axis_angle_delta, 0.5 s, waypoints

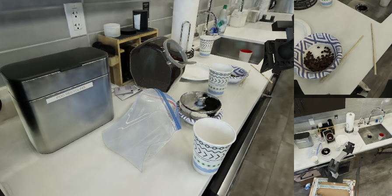R 381 -173 91, 71 -28 -64, -38 -92 -2, 47. Camera 1 567 384, 75 -39 -53, -46 -89 1

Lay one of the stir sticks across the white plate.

position: 7.8 -12.4 -3.1; rotation: -0.33 -0.32 -0.89 6.9; gripper: 4.7
